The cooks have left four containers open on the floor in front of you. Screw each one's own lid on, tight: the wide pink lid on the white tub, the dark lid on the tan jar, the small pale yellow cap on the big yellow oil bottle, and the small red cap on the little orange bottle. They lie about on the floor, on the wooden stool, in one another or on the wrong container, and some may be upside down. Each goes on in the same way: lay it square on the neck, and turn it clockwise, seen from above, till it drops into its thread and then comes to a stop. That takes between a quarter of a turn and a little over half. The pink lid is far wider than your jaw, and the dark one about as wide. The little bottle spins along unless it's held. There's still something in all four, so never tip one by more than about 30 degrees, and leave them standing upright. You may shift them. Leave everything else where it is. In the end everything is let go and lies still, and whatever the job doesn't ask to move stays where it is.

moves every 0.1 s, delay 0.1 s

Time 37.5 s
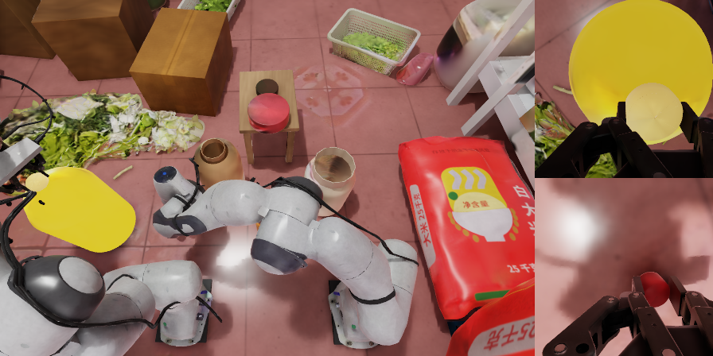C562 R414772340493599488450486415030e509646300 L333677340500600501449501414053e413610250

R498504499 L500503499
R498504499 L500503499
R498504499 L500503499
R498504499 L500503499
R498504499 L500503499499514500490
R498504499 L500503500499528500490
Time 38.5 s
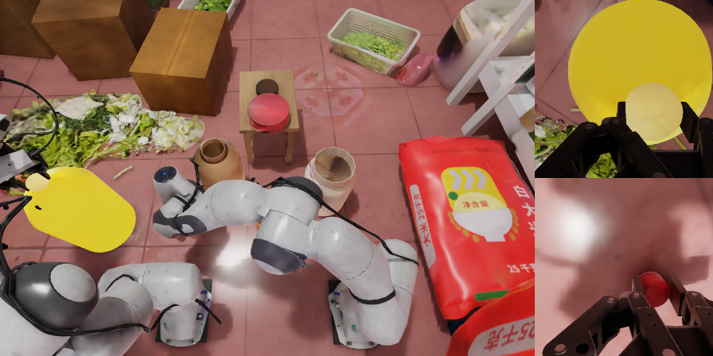C562 R414772340493599488450486415030e509646300 L333677341499600500419500441053e411611248

R498504499 L501502500500525499490
R498504499 L501502500500524499490
R498504499 L501502500500523499490
R498504499 L501502500500523499490
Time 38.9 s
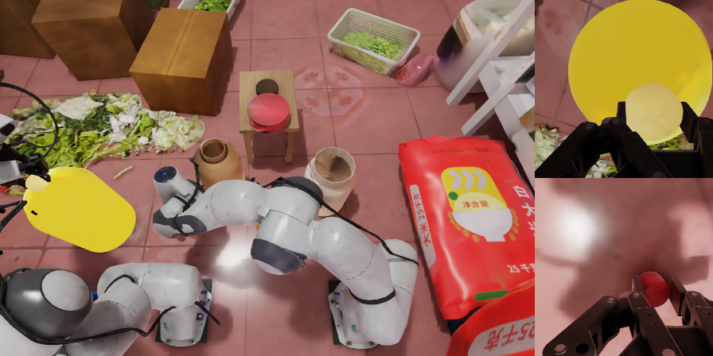C562 R414772340493599488450486415030e509646300 L333677341500600500405500467053e409612246

R498504499 L501502500500523499490
R498504499 L501502499499525500490
R498504499 L501502499499528500490
R498504499 L501502497499527500490
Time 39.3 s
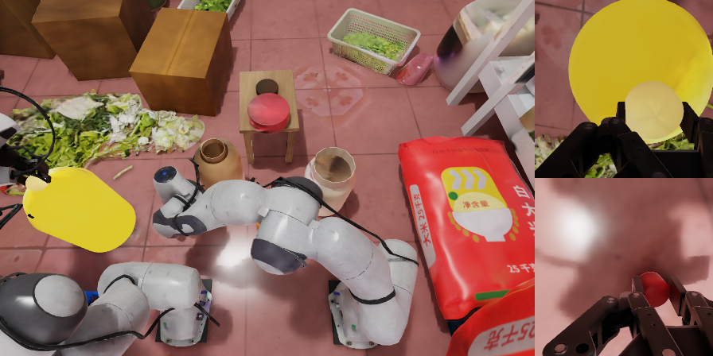C562 R414772340493599488450486415030e509646300 L333677342500600501401500487053e407613245

R498504499 L501501496499526500490
R498504499 L501501495499526500490
R498504499 L500501494498519500490
R498504499 L500501493498513500490
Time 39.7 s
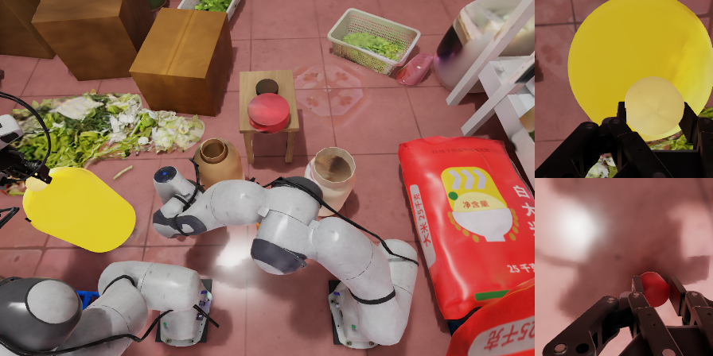C562 R414772340493599488450486415030e509646300 L334677343500600502400500509052e405614244

R498504499 L500501492498508500490
R498504499 L500501492498506500490
R498504499 L500501492498505500490
R498504499 L500501492498504500490
